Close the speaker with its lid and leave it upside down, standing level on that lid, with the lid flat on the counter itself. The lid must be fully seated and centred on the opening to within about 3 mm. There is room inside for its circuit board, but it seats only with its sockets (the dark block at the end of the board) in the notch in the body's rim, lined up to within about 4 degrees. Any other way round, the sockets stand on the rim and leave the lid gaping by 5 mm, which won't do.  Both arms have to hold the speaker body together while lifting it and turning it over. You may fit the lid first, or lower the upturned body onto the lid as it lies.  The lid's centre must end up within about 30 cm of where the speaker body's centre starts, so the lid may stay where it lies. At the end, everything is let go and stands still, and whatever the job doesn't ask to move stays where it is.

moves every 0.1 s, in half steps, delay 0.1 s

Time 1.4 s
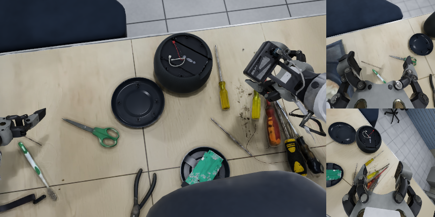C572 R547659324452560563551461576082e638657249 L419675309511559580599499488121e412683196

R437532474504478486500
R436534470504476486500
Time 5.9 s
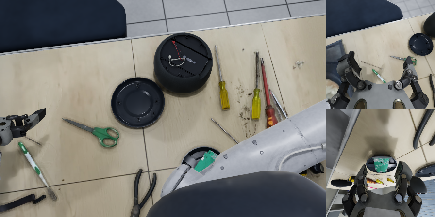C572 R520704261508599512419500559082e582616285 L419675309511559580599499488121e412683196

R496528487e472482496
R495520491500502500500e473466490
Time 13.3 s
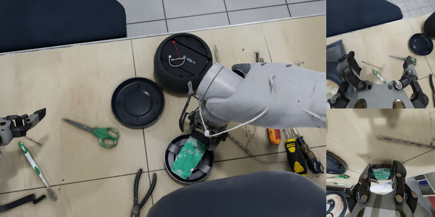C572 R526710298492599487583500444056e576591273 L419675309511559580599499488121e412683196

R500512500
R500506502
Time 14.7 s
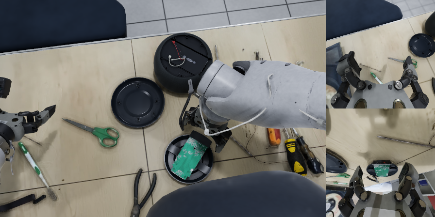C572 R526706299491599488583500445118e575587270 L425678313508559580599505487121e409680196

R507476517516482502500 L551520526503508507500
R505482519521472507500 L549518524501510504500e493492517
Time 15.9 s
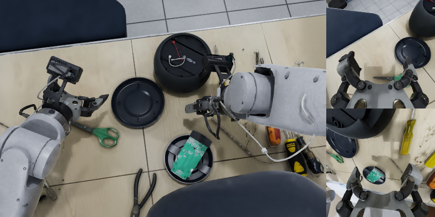C572 R529699316470593521595527516119e589583266 L456689330527553580591514461121e413683210

R511500536521470509500 L556516529505520497500
R510500540521472509500 L556514529505520497500
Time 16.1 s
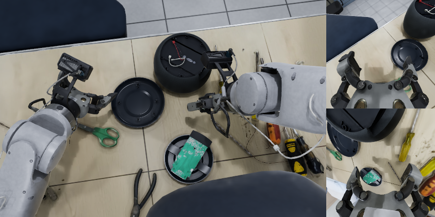C572 R529699318466591523592528526119e591584266 L460690332532552579589514456121e415683212

R512498540521472509500 L555514527505522497500
R512498542521472509500 L555512527505522497500
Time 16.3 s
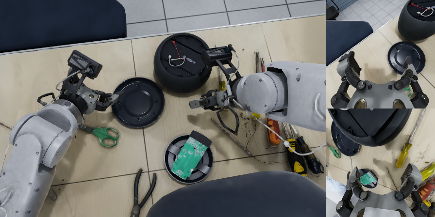C572 R530698323459587527587529541119e593585267 L467692335540550577584514448121e417683216

R512498542521472509500 L555512527505522495500
R510496542521472509500e534526513 L555510525503522494500
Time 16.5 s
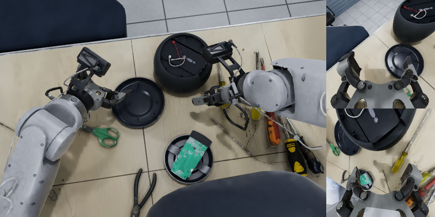C572 R531698327453584528580528553119e596587268 L473693337547548574580513441121e418684219

R510494542521472511500e536530514 L551510522503522494500
R506492541520474513500 L551506522503524492500
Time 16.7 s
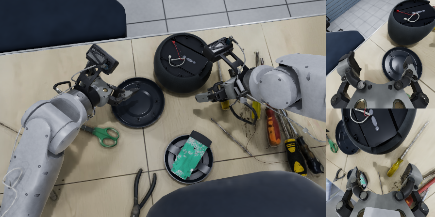C572 R531697331446579529573526563119e599590269 L478694339554546571575512435121e420683223

R508494542520474513500 L548506520501524492500
R506494539522472514500 L546504519501524492500
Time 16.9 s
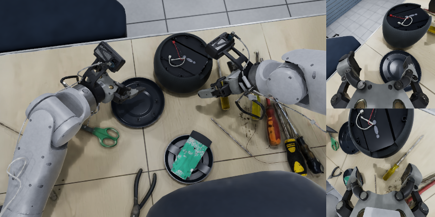C572 R532696334439574528564524573119e601593271 L483695341561544566569511428121e422683226

R508492538522474514500 L544504519501524494500
R507492535520474513500 L542506517501522494500
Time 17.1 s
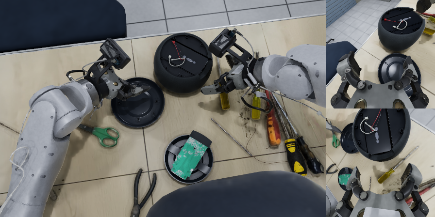C572 R532695337433569527555521581119e602596272 L487695342568542560563510423121e423682230

R505492535520474515500e530548517 L538502514501522492500
R503494533520474517500e529556519 L537504512499522492500
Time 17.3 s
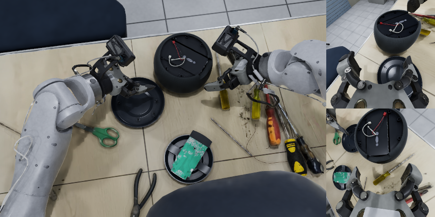C572 R532694340429565525547518586119e604599273 L490695343572541556558509419121e425681233

R501494531517474519500 L531502511499522492500
R502496529517472519500 L531502509499522492500
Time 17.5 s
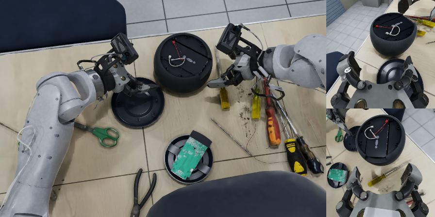C572 R532693343420557520534514593119e606606276 L494696344579538548549506413121e427679238

R500498526517472519500 L525502508499520494500e500464540
R498502524517474521500 L523504506499520494500e496460542
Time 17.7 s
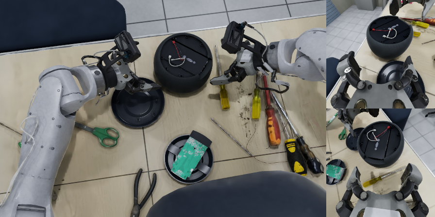C572 R532692345415550515522510597119e607612278 L497696344584535542543505410121e427675242

R497508520517474521500e503582523 L514508500499520496500
R498514516515474521500 L512510500499520496500
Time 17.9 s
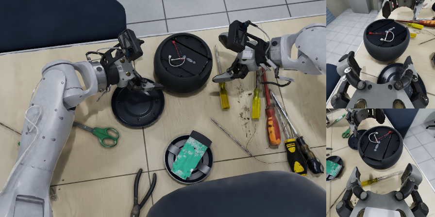C572 R532693346410543508511505599119e607620280 L499696344588533535536503407121e427671246

R498512512508486513500 L510504502498512498500
R497514508503494507500 L498510500497506504500
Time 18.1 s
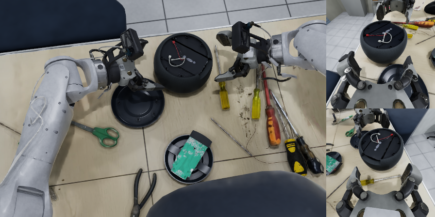C572 R533694347409540506508503600119e606624281 L500696344589533532533503406121e427669247

R492510501503494507500 L500508498e488474512
R493512503503494507500 L501510496500504500500
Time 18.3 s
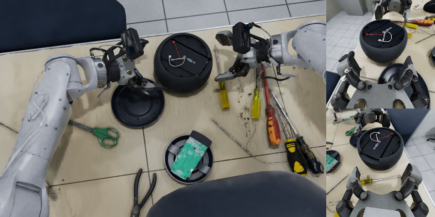C572 R532695347408538504505502600119e605627282 L500697344589533531532502405121e426666249

R494512501503492507500 L498510498500506500500
R493512503503492507500 L500508498e496472516
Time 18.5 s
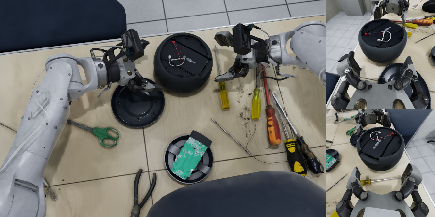C572 R532696347407536502502500600119e603631283 L500698344590532529530502405121e425664250

R494512501503494505500 L500508498500506502500
R496508501e483508505 L498506498
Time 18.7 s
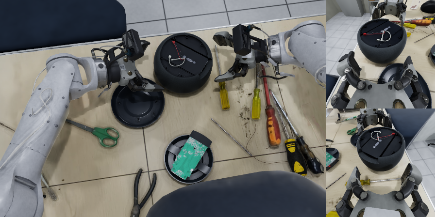C572 R532698347406535500500500600119e602633283 L500698343591532528529502404121e425662251

Re487498504 L498504502
hold
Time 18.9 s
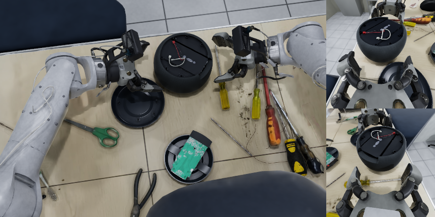C572 R531698347406535500500500600119e601633284 L500699344590533527528502404121e425661252

R498496502
R498494502
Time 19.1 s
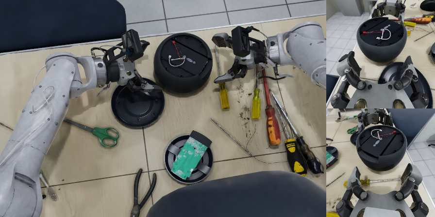C572 R531698347406535500500500600119e601633284 L500699344590533527528502404121e425661252

R498496502
hold
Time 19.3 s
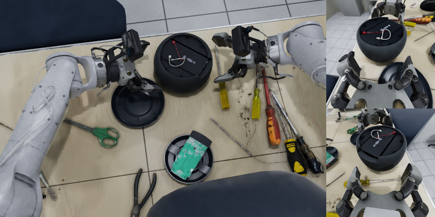C572 R531698347406535500500500600119e601633284 L500699343590533527528502404121e425661252

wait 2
R490504496 L507506497
R483508491 L515512496
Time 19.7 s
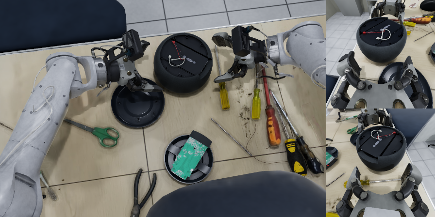C572 R531698348406534501500499600119e600633284 L500699343590533527528503404121e425661252

R478512486 L519514495
R479510489 L519510495
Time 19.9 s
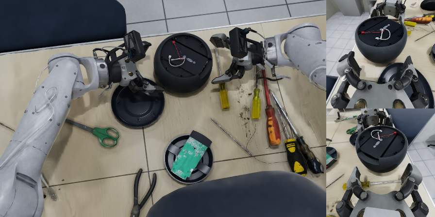C572 R528700346406535500500499600119e600633284 L502700343590533527528502404121e426662252

R479504495 L518506499e499486508
R478502497 L520506501e500480512
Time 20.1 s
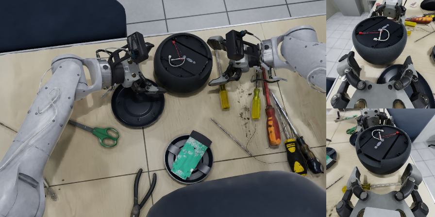C572 R527700346406535500500499600119e599633284 L505701343591532527528502404121e426660253

R476502496 L516506502
R478504497 L515506506
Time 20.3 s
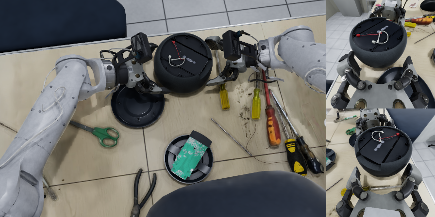C572 R525700346406535501500499600120e599633284 L505701343590533527528503404121e427660254

R478504497 L520504503
R479504493e481496505 L522502499
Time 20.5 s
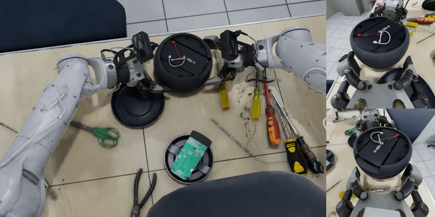C572 R524700347406535501501499600121e598633284 L506701344590533528529503404121e427659254

R481502491e483496503 L523502497
R481502489 L525502496
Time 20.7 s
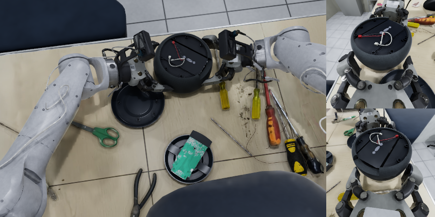C572 R523700347406535502501499600122e597632285 L506701345590533529530503404121e428659254

R481502489 L525500494
R479502489 L526500492
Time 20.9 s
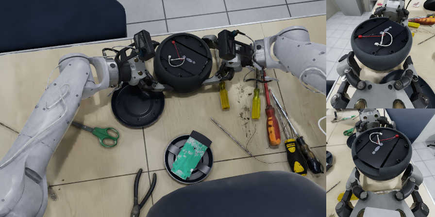C572 R523700347406535502502499600122e597632285 L506701345590533529529503404121e428659255

R479502489 L526502492
R479502489 L526500492
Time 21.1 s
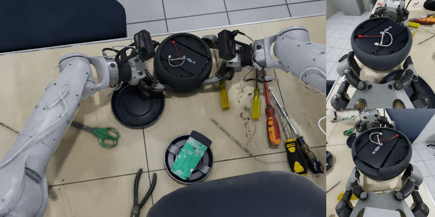C572 R523700347406535502502499600122e597632285 L506701345590533529529503404121e428659255

R480502487 L526500492
R482502487 L526500492
R481502489 L524500492
R481502489 L524500492
R482502487 L524500492
R482502487 L524500492
R481502489 L524500492
R481502489 L526500492
R482502487 L524500492
R482502487 L524500492
R482502487 L524500492
R482502487498496502491 L524500492500502498492
R482502487498496502491 L524500492500502498492
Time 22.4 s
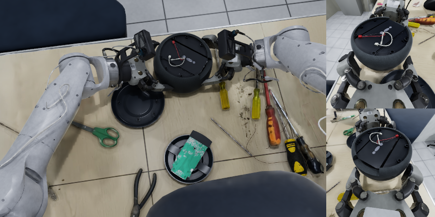C572 R523700347406535502502499600122e597632285 L506701345590533529530503405121e428659255

R481502489500496502491 L524500492500502498492
R481502489 L524500492
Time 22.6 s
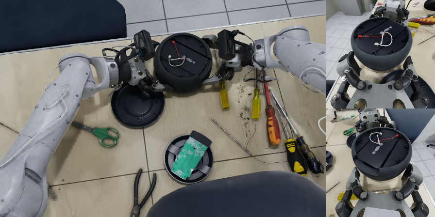C572 R523700347406535502501498600122e597632285 L506701345590533529530503405121e428659254

R484502487 L524500492
R482490487 L522490491
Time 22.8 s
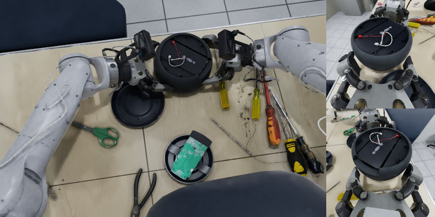C572 R523700347406535502501498600122e597632285 L506701345590533529530503405121e428659254

R482480487 L520478489
R483464481497498506490 L523462485501504494490
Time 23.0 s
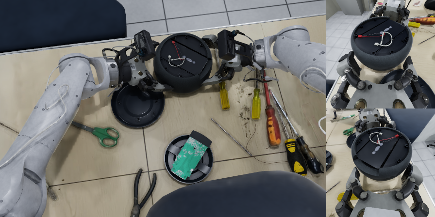C572 R523699346407536502501498600122e598630284 L506701344589534529530502405121e427659254

R481450477497498508490 L527448482501504492490
R485438465498498514490 L533434471504504486490e471484489
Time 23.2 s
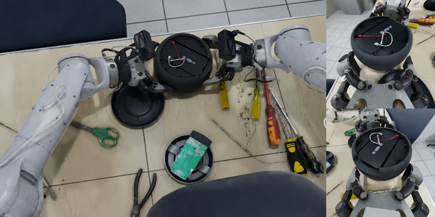C572 R524697345407536502502499600122e599628284 L507699343590534529530502405121e425658253

R489430454499498520490 L539426459507504481490e464486484
R495430430491498529490 L546426436500506472490
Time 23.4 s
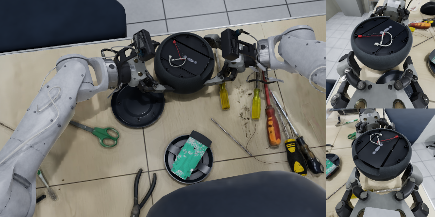C572 R525690341404529503503499600122e605623281 L508692339591528529530501405121e420657250

R499432415485498534490 L548428423496506463490
R499448417475500533490 L544440424488506460490
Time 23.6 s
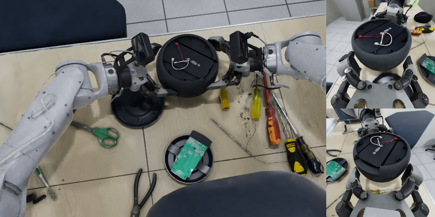C572 R526686336402521503503502600122e609622279 L510688334593521529530497405121e417658247

R496458424469500532490 L541448431482504461490
R492468436465502529490 L537458445477502464490
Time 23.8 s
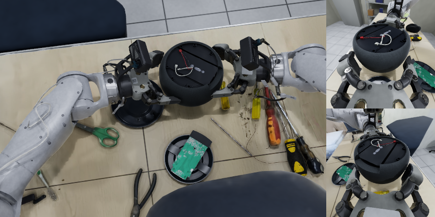C572 R528683329401512503505513599122e614621277 L512684328595511528529487405121e414660244

R492472446465502527490 L532468452475500466490
R493474454466502523490 L528472462475498468490
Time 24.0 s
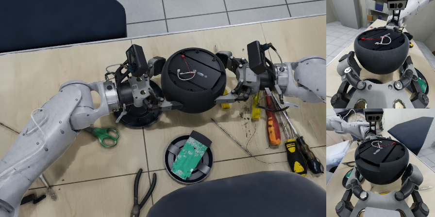C572 R529681325400503506507527596122e618622275 L513682324596501529528473408121e413662240

R492478458464502523490 L524476463472498469490
R492482462462504520490 L521478469472498471490
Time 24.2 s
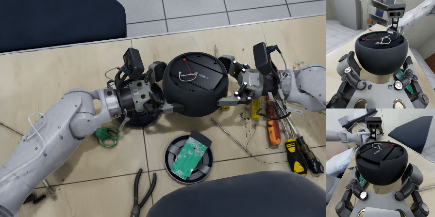C572 R530679324401497510508539592122e619623274 L513681322595495532528461412121e412664238

R493484467462504520490e518508489 L518482473472496473490
R492486470465504519490e518508489 L520484477471496475490
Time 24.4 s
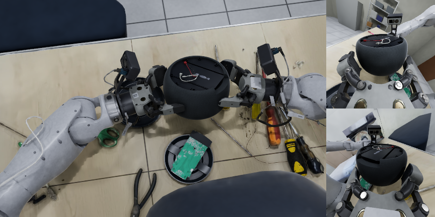C572 R531679323401492515509551586121e621624273 L514680321593491536527450418121e411665236

R492486472465506519490 L518486478469494475490
R490488474463506517490 L517486480469492477490
